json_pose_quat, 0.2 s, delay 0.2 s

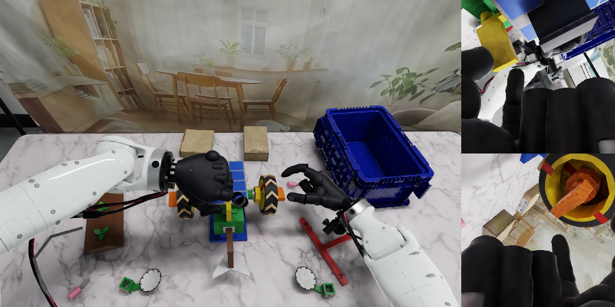R 511 -161 127, -4 100 1, -99 -4 13, 55, tips -32 -120 203, -19 -189 200, -30 -137 94, -13 -136 82, 2 -128 80. L 408 -8 210, -16 -37 -91, 20 -92 34, 26, tips -32 149 185, -22 173 181, -29 139 86, -18 136 76, 1 130 70. Camera 86 -10 715, 68 0 -73, -1 -100 0
{"right": {"position": [0.511, -0.161, 0.127], "rotation": [0.459, -0.474, 0.519, 0.543], "gripper": 0.055, "thumb": [-0.032, -0.120, 0.203], "index": [-0.019, -0.189, 0.200], "middle": [-0.030, -0.137, 0.094], "ring": [-0.013, -0.136, 0.082], "little": [0.002, -0.128, 0.080]}, "left": {"position": [0.408, -0.008, 0.210], "rotation": [0.181, 0.975, 0.084, -0.100], "gripper": 0.026, "thumb": [-0.032, 0.149, 0.185], "index": [-0.022, 0.173, 0.181], "middle": [-0.029, 0.139, 0.086], "ring": [-0.018, 0.136, 0.076], "little": [0.001, 0.130, 0.070]}}

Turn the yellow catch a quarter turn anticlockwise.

{"right": {"position": [0.511, -0.161, 0.128], "gripper": 0.058, "thumb": [-0.032, -0.121, 0.203], "index": [-0.018, -0.188, 0.200]}, "left": {"position": [0.407, -0.011, 0.202], "rotation": [0.182, 0.975, 0.080, -0.103], "gripper": 0.010, "thumb": [-0.025, 0.157, 0.181], "index": [-0.017, 0.164, 0.175]}}
